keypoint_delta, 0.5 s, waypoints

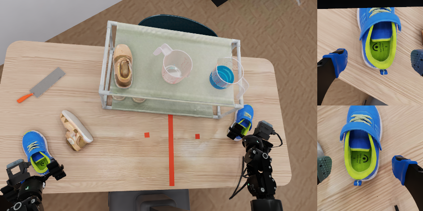R 473 785 134, 29 77 57, 88 2 -48, 86. L -257 779 -3, -24 82 51, 87 -5 49, 91. Camera 864, 16 95 27, 99 -17 0

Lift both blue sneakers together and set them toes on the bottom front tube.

R507537523529511469457511504 L497543520467504479534502512
